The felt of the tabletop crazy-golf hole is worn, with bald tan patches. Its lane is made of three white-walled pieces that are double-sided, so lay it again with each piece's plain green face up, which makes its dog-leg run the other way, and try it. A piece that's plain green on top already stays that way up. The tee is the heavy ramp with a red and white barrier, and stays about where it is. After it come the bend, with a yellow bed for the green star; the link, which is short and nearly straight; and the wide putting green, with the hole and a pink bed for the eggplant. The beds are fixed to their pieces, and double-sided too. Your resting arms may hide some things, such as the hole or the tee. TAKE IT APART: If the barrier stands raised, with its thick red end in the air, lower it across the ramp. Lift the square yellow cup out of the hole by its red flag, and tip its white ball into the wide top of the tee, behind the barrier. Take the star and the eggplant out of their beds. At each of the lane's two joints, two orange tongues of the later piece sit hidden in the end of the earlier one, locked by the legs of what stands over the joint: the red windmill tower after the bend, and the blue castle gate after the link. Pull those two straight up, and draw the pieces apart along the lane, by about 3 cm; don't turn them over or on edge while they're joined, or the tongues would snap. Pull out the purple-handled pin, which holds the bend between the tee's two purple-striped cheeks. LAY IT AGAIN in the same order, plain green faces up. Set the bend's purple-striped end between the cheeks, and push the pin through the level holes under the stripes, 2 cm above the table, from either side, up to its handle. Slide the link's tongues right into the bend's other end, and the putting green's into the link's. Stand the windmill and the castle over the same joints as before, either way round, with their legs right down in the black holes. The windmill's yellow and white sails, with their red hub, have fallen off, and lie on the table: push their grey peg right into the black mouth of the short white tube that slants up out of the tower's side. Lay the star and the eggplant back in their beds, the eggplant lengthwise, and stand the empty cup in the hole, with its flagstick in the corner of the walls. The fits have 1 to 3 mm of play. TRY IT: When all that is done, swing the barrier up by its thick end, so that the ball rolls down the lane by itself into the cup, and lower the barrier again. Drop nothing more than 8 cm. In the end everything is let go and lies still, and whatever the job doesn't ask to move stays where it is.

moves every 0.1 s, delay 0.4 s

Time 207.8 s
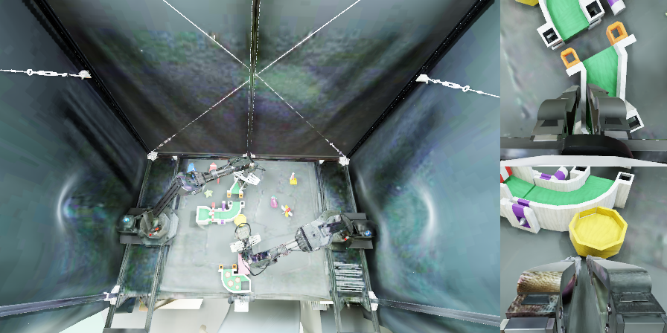C564 R492803307472558577406500465004 L496796362486597478413499549006

R499499502 L504493496
R499498502 L503493496
R498498501 L503494497
R498498502 L503493497
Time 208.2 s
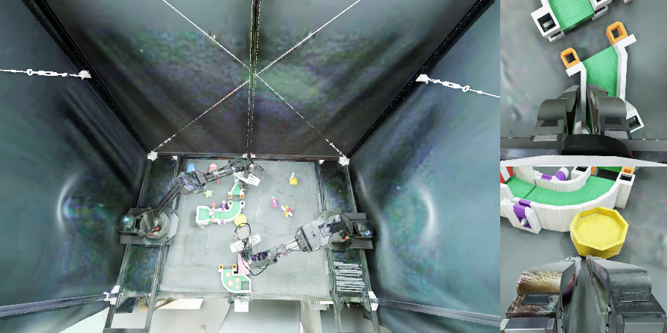C564 R492803307472557577406500466004 L497801362487596477412500547006

R498498502 L503493496
R499498502 L503493496
R499499502 L503493496
R499499502 L504494496
R499498502 L504493497
R499499502 L503494497
R498498502 L503493497
L503494497
R499499502 L503493497
L503494497
L503494497
L503494498
L503494498
L503493497
R499498500 L503493497
L503494497
L504494497
R501500500 L504493494
R503502501499500499500 L505492492502501498495
R504503501 L505492490502502498495
R505503502500500498500 L506492487502502498495
R506503503 L508490485502503497495
R506504503500501497500 L508490484502503497495
R505504503 L507490487502503498495
R505503502 L505491488
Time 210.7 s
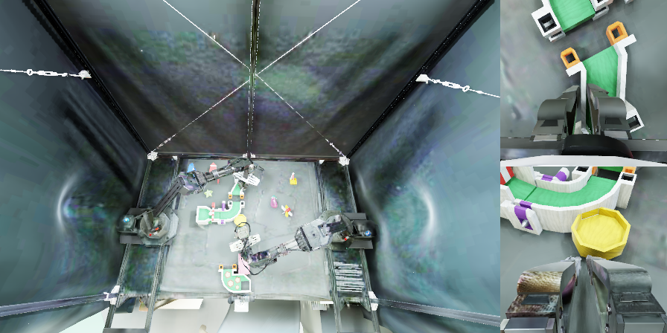C564 R492803307471558576406499466004 L497801362488597477411500546006

R503502501 L505490488
R503501500 L504490486
R502501500501499499500 L504491485
L505491484
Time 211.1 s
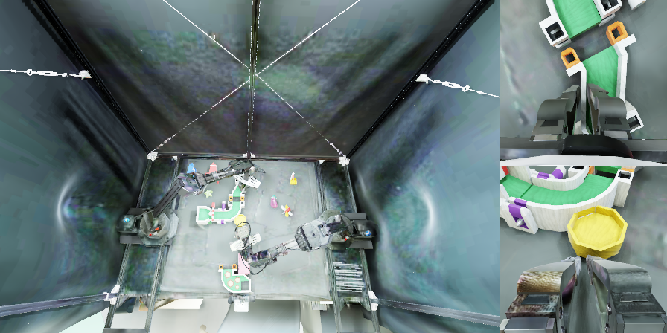C564 R493803307473558576406500466004 L498801359488597479412500547006

R501500500 L504491484
L504492486
R502501500 L504491486
L504491486
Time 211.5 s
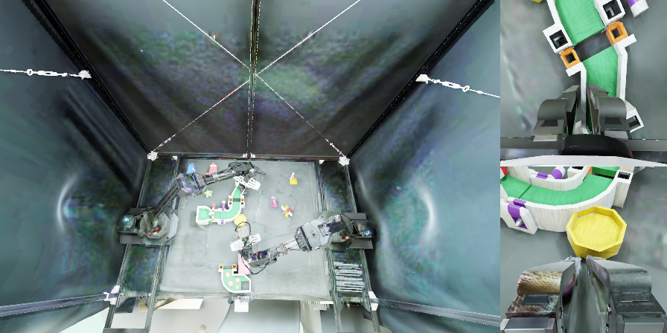C564 R493803308473558577406500466004 L497801357488597479412500547006

R502500500 L504492485
R502501500 L504491484
L504491485
L504492488
